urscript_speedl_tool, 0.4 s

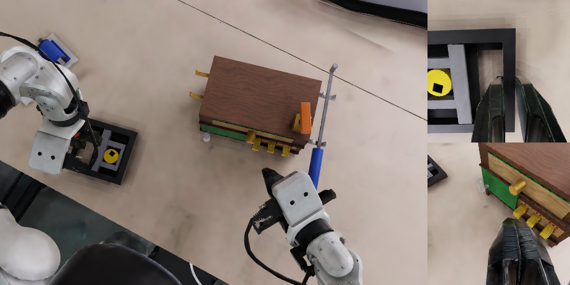R 80 719 91, -44 49 75, 86 0 51, 0. L -228 812 159, -8 97 -25, -96 0 29, 10. Camera 832, 0 98 19, 100 0 0

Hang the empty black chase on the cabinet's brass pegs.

speedl(in_tool([0.000, 0.000, 0.000, 0.00, 0.00, 0.00]), a=5) # right
rq_move(255) # right
speedl(in_tool([-0.029, -0.038, -0.097, 0.32, -0.06, -0.24]), a=5) # left
rq_move(255) # left
